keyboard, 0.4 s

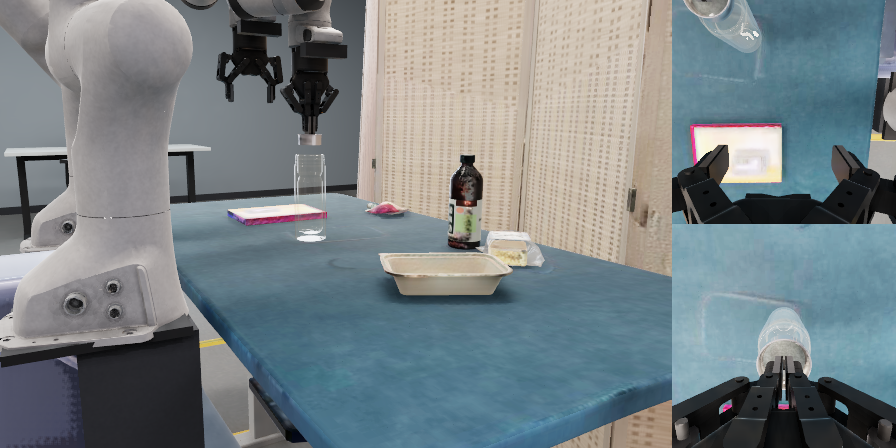R -55 15 1179, -1 100 0, -88 -1 -47, 3. L -192 -40 1276, -1 100 -3, -89 -2 -46, 85. Camera 258, 0 19 98, 100 0 0

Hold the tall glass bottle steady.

R> d1 f10 w1 x2
